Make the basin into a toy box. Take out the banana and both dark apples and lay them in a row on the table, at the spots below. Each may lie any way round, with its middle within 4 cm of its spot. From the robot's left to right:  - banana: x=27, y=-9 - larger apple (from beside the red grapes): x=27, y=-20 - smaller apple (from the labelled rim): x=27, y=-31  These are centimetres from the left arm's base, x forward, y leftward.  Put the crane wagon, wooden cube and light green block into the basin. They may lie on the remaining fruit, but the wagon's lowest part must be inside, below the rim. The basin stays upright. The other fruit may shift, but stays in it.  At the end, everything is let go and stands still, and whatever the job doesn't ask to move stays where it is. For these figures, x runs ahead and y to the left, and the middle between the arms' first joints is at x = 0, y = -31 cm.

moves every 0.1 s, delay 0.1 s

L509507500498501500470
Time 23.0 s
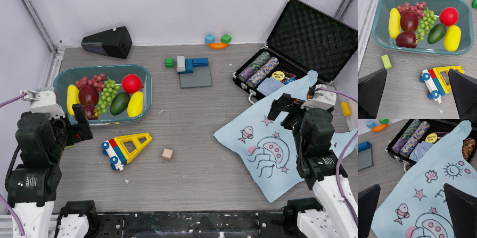C560 R579686377510523597596522485085 L425671357489540591599493514085

L518515501496503501470
L534528502491506501478
L539539502487505502500
L546549502482505503500
L549555503479505504500
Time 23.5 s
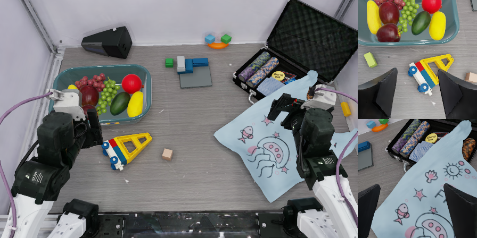C560 R579686377510523597596522485085 L441681357504550587600496498055

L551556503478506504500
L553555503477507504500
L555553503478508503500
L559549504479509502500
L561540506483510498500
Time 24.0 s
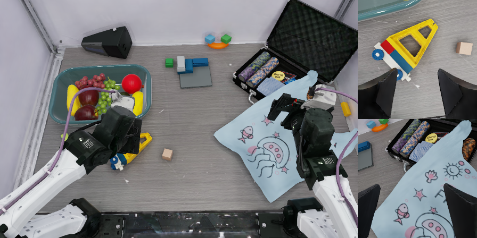C560 R579686377510523597596522485085 L462708356506579561598506482055

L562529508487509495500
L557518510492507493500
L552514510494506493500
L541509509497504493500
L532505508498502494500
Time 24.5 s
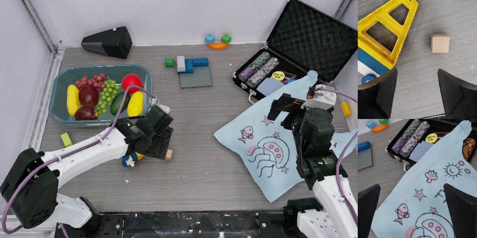C560 R579686377510523597596522485085 L478721357510588546596504471055

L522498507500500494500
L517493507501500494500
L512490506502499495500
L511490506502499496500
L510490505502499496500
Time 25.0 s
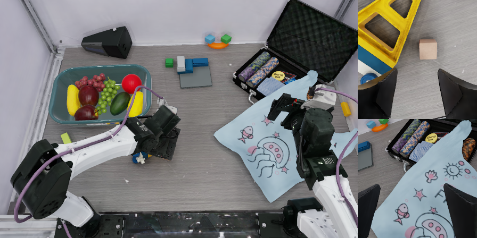C560 R579686377510523597596522485085 L482723357513589544595501469055

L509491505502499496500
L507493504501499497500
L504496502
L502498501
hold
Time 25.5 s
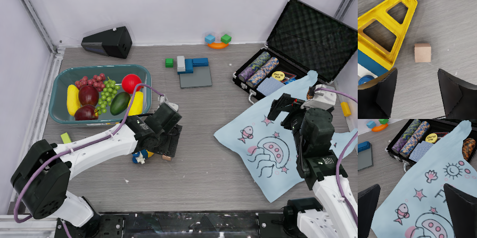C560 R579686377510523597596522485085 L485721359516588545595498470055

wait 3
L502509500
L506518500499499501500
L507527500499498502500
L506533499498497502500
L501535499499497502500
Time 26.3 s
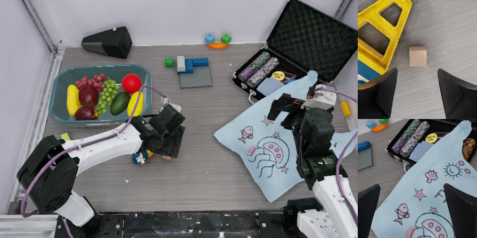C560 R579686377510523597596522485085 L488726359515589544596498471055

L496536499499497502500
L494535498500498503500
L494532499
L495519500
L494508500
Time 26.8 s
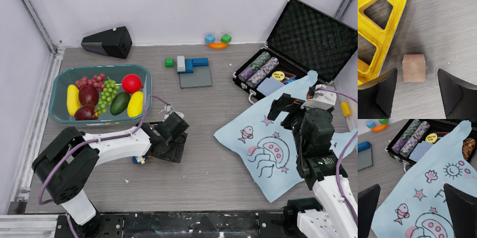C560 R579686377510523597596522485085 L488736359513590542596499472055

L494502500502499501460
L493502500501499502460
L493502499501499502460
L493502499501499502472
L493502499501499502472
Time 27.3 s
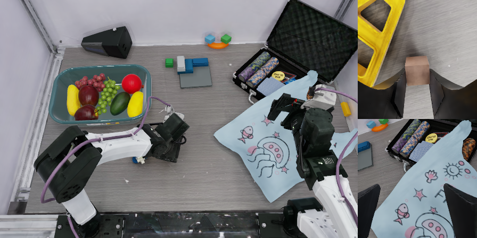C560 R579686377510523597596522485085 L489737359514590542596498472029

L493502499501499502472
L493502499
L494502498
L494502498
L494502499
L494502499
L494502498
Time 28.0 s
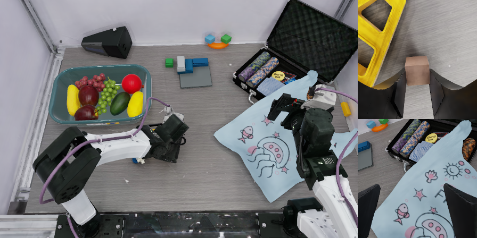C560 R579686377510523597596522485085 L489737359514589543596498472029

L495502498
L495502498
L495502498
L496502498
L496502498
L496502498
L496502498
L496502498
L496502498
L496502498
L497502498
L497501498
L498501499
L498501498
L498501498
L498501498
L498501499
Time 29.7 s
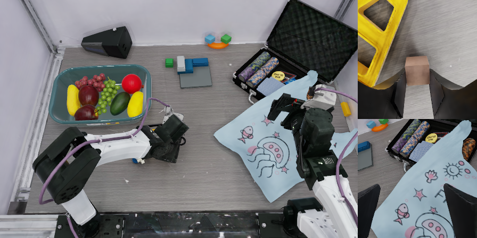C560 R579686377510523597596522485085 L488737359513589544596499473029

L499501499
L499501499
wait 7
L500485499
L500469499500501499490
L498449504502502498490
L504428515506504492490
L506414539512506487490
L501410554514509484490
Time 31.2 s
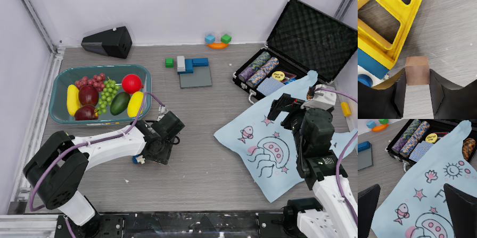C560 R579686377510523597596522485085 L479726357505592539596507472029

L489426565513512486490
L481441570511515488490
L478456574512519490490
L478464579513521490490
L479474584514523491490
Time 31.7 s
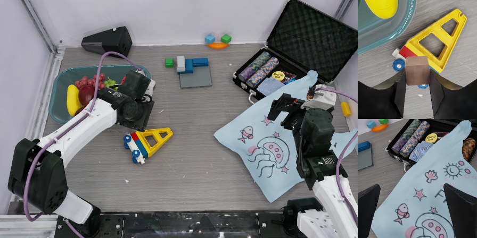C560 R579686377510523597596522485085 L461710378510590542594505467028

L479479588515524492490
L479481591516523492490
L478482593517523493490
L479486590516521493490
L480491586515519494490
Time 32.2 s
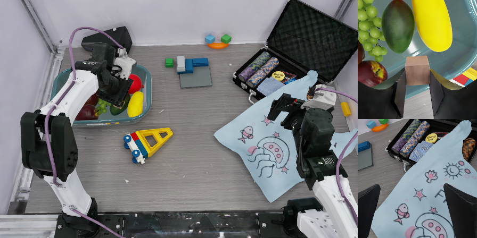C560 R579686377510523597596522485085 L444713400516591538588504453028

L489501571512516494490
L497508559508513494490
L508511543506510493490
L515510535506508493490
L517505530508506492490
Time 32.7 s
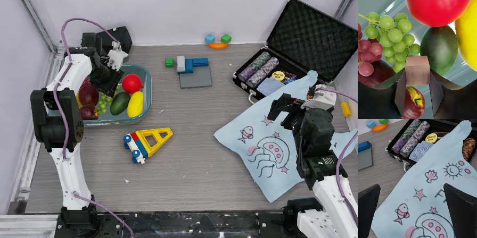C560 R579686377510523597596522485085 L435726414520594528582500443028

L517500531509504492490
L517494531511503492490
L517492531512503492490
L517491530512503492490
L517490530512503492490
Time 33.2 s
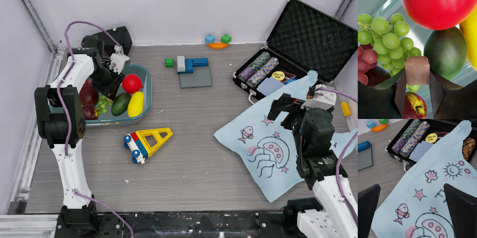C560 R579686377510523597596522485085 L434728414520594526581499442028

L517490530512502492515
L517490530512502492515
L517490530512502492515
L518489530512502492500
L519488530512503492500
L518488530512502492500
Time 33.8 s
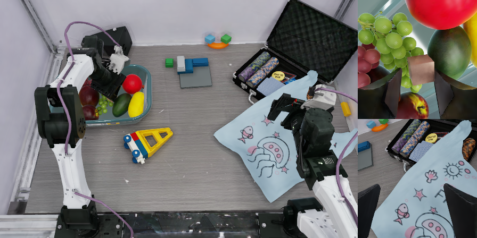C560 R579686377510523597596522485085 L434729415520594526581498442043

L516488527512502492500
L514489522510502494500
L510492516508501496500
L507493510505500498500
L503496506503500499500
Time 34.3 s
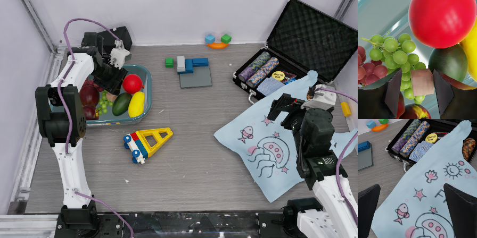C560 R579686377510523597596522485085 L438727421527590534580498440043

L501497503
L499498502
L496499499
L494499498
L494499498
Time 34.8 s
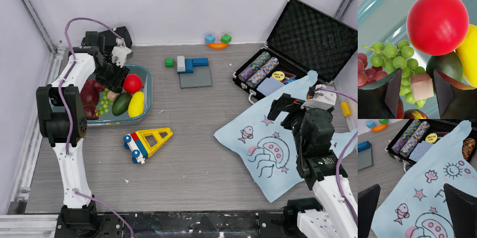C560 R579686377510523597596522485085 L439726422529589535580498439043

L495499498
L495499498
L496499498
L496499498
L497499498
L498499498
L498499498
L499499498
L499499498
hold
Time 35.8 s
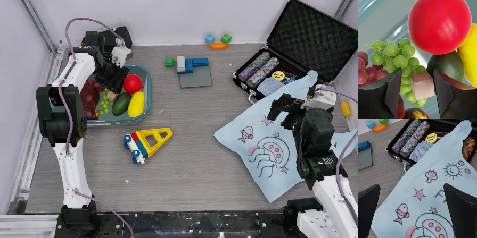C560 R579686377510523597596522485085 L439726422528589535580499440043

L500479499503500500500
L500458499506500500500
L506440488510493500500
L512427479513486499500
L522437459510473499500
L532458443504463498500
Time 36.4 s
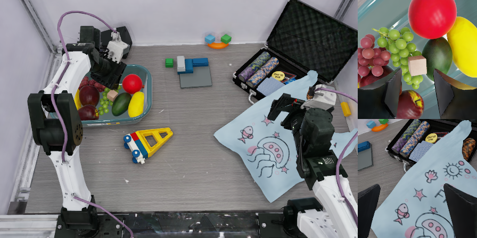C560 R579686377510523597596522485085 L440708415523587544585504448043

L535486437497454498500
L532504437493448498500
L526514438492444500532
L522519435491442501532
L519522433492443503523
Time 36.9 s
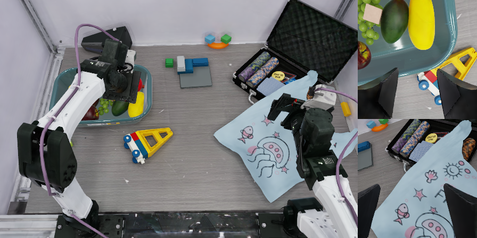C560 R579686377510523597596522485085 L455703391504589546599502489063

L518525433493444504500
L512530442495452505500
L507534451496459506500
L498532469498469506500
L493529483500478505500
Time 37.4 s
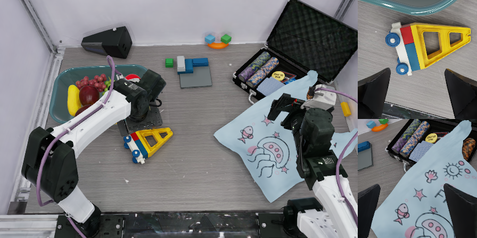C560 R579686377510523597596522485085 L466711368481593533593506537075

L491522494501486505500
L492517497500492505500
L494512501501495504500
L495511502500497504500
L495511501500498504500
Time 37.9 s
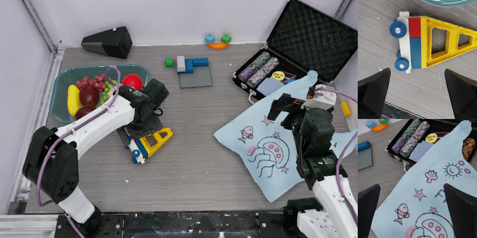C560 R579686377510523597596522485085 L465715365476592530586506551075

L494511501499498504500
L495511500499499504500
L496509500499499503500
L498504500
L499500500
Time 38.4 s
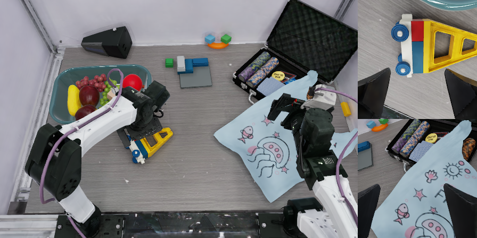C560 R579686377510523597596522485085 L464718365472592529585509552075

hold
hold
hold
L500510502
L500521504
L499533503499500501500
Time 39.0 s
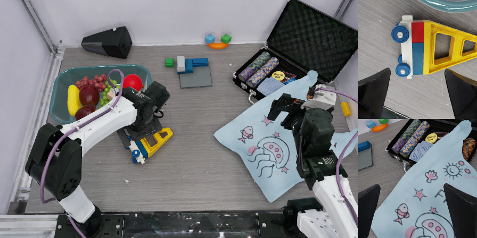C560 R579686377510523597596522485085 L464719365472591529585509552075

L499540502
L499538503
L500533504500500499500
L501519507
L502509508
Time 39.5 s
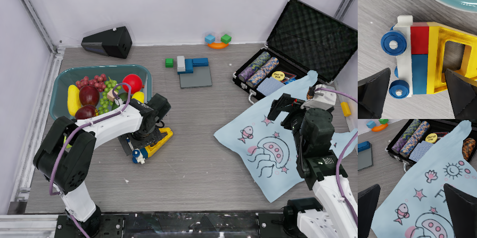C560 R579686377510523597596522485085 L463733364470592526584513552075

L501500506
L501497505
L500497503501501499460
L500497503501501499460
L500497503500501499460
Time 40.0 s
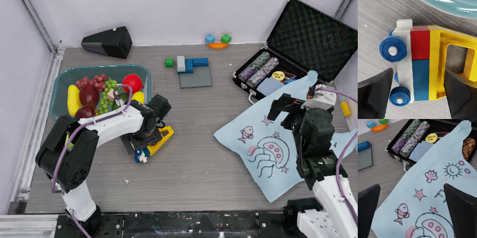C560 R579686377510523597596522485085 L464734365471592527584512552066

L500497502500501499460
L499497502500501499460
L500497502500501499460
L500497502
L501497501
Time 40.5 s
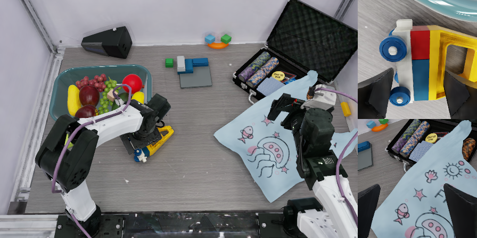C560 R579686377510523597596522485085 L463734365470592527585512552066

L502497501
L502497501
L502497501
L502497501
L502497501
L502497501
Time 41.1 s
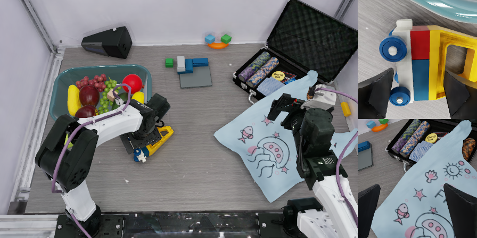C560 R579686377510523597596522485085 L463734366471592527585512551066

L502498501
L502498501
hold
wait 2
L501483501
L501466501501499500490
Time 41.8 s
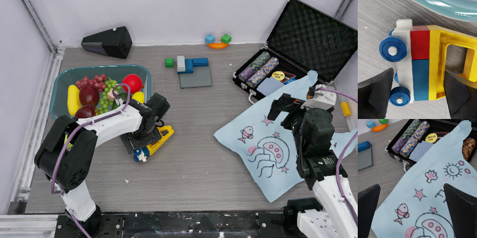C560 R579686377510523597596522485085 L463733366471592527585511551066

L501443501503495498490
L499429498503492497490
L495420493502486495490
L493417489500482495490
L490418489498478494490
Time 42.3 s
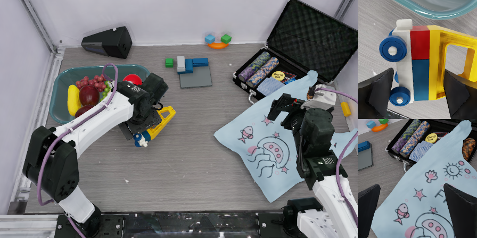C560 R579686377510523597596522485085 L466704370477591535581498558066

L488419489497476493490
L479435509499475492490
L471454530500474491490
L465490553500474492490
L466514569500475491490
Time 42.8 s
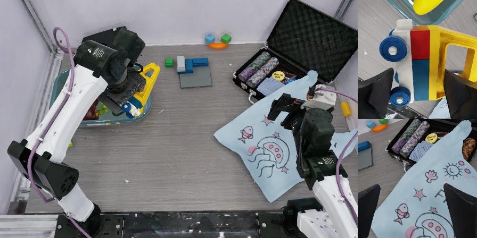C560 R579686377510523597596522485085 L458673379481590539558478579066

L474544568498478491490
L482559569498480490490
L494574551496483491490
L502586534493485492490
L507585518491488494490
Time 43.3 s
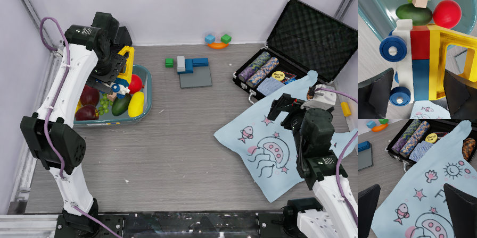C560 R579686377510523597596522485085 L447691398479594528535480592066

L508576513492490495490
L506562513494492497490
L504553510495494499490
L503546507495496500490
L502543504494497500490
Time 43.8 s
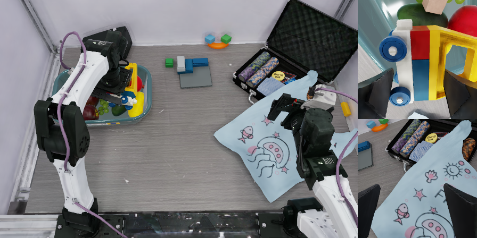C560 R579686377510523597596522485085 L449710400480596519527487595066

L501536501495498500490
L501530500495498500490
L500524498496498500490
L500519498496498500490
L500519498496498500514
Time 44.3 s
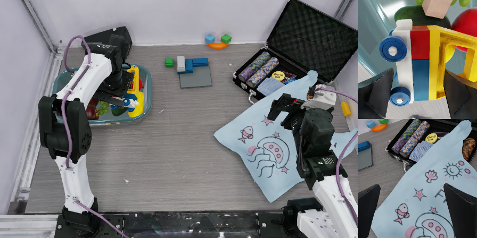C560 R579686377510523597596522485085 L449714402480596519527487595066

L500519497496498500508
L500519497496498500507
L500519496495498500500
L500520496495498500500
L500519496495498500500
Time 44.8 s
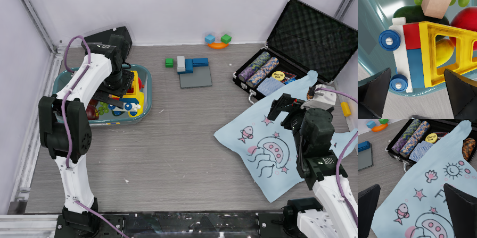C560 R579686377510523597596522485085 L449714402480596518527487596073

L500516497496499500500
L500509498
hold
hold
L501498500
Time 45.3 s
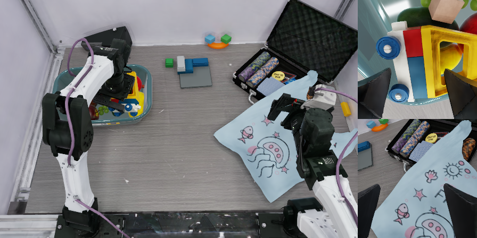C560 R579686377510523597596522485085 L449719401480597514525491596073

L501498500
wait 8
L500480500502500500500
L500462500505500499500
L493443503508505501500
L487428507513510503500
L470435511514522509500
L454450513512532516500
L444472514509540523500
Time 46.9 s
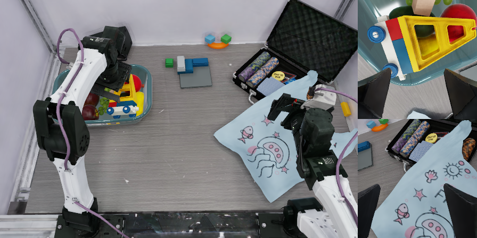C560 R579686377510523597596522485085 L445702403481594527538481591073

L442486519508544526500
L445496520508547528513
L447497522509548528512
L448500526510549528509
L448501530510549527500
